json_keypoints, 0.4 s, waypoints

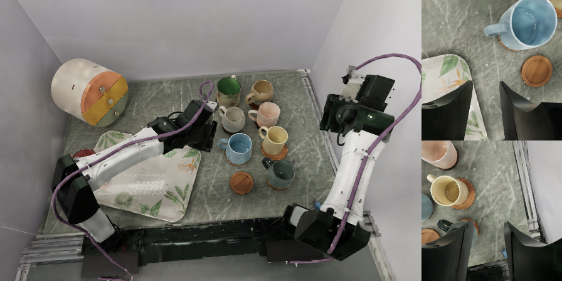R 256 -422 284, 68 -16 -72, -24 -97 -1, 39. L 278 -39 180, 50 -40 -77, -50 -86 12, 34. Camera -140 -40 909, 50 -2 -87, -7 -100 -2
{"right": {"points": [174.9, -402.6, 369.9, 262.9, -393.3, 283.7, 249.1, -450.2, 283.4]}, "left": {"points": [218.1, 9.6, 271.4, 264.8, -61.7, 182.8, 291.7, -15.9, 176.2]}}

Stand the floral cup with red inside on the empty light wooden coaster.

{"right": {"points": [174.8, -402.5, 370.0, 262.9, -393.1, 283.8, 249.1, -450.2, 283.5]}, "left": {"points": [214.9, 155.4, 288.3, 275.1, 103.4, 194.5, 288.1, 155.4, 189.5]}}
